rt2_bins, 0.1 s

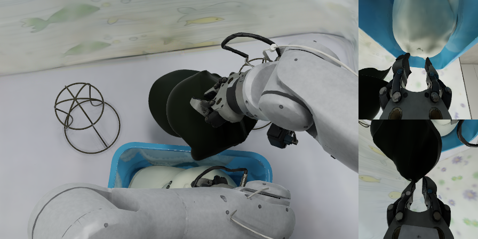R 450 -41 409, 24 40 -88, -81 58 5, 17. L 309 -17 216, 26 31 -91, -92 36 -14, 36. Camera 193 41 1269, 26 -4 -96, -14 -99 0

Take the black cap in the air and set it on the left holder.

0 128 128 128 128 128 128 255 129 129 135 122 127 123 178
